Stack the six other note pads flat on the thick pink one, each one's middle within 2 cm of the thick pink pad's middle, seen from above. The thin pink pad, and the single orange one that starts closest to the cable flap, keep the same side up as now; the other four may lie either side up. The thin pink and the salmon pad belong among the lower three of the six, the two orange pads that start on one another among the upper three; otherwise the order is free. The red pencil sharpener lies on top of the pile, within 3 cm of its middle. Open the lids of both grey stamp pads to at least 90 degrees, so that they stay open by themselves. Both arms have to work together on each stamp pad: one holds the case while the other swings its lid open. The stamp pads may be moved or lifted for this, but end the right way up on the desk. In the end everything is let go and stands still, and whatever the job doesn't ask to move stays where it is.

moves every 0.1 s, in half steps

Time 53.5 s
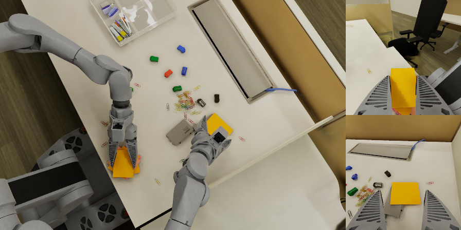C575 R541817319533577554572516433118e475740202 L454823286496564423400501505071e386741389

L502504501500500500530e513484505
L502504501500500500530e514478508
L510492507501498498521
L508490507
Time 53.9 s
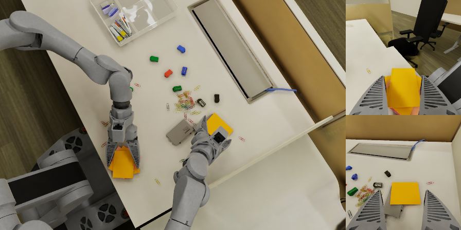C575 R542817319533577554572516433118e475740202 L454823285496564424400501506099e388739390

L503476504500500500521
L503466504500500500521
L504468505500500500512
L503474504e507470513
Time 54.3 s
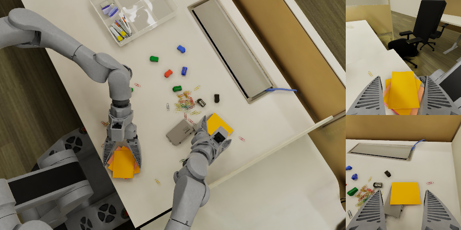C575 R542817319533577554572516433118e475740202 L453818285496564423400500506119e387737391

L503476504e507470513
L509478509
L506482506
L503486504
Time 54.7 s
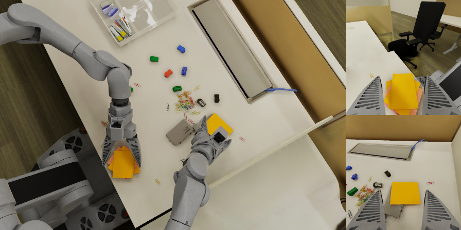C575 R542817319533577554572516433118e475740202 L453815285496564424400501506119e388733392

L503486504
L503486504e505478507
L503484504e505476507
L508488507
